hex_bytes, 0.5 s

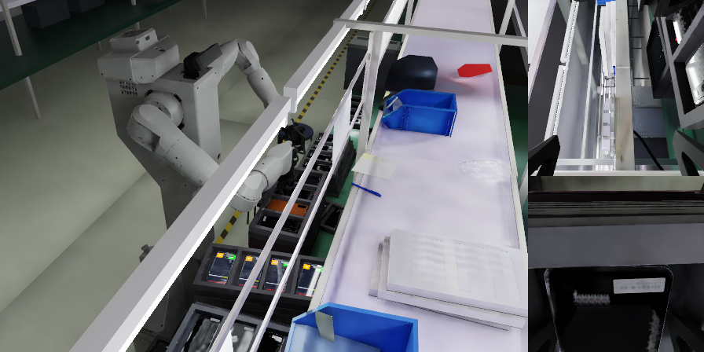R 107 1254 1715, 1 100 0, 34 0 94, 84. L 193 1133 1924, 34 0 -94, 0 100 -1, 89. Camera 1603, 0 56 83, 100 0 0

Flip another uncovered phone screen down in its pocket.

7F58077FC7F07F9802496800800800800800800000
